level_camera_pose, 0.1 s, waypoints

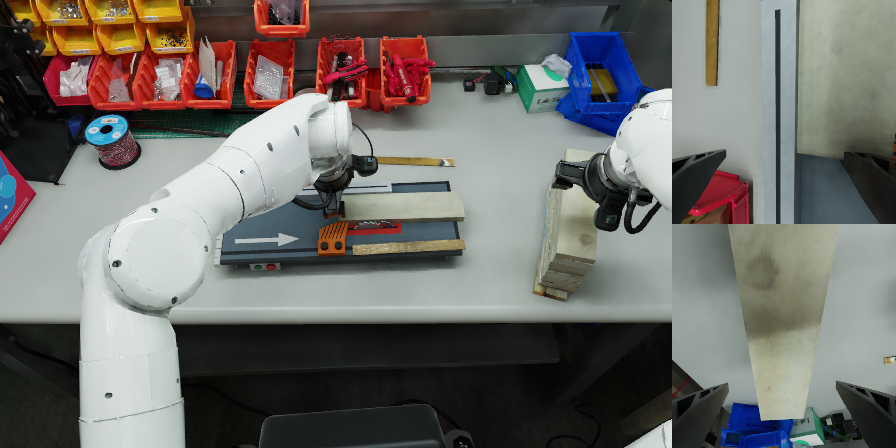R 399 696 546, 13 89 43, -95 0 30, 80. L -34 793 638, 6 93 37, 2 37 -93, 81. Camera 874, -3 82 57, 100 4 0
R600674387513589543405500530080 L492698409506593537502537407081

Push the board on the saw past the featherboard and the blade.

R600674386513589543404500529081 L501699408509593536502536407081
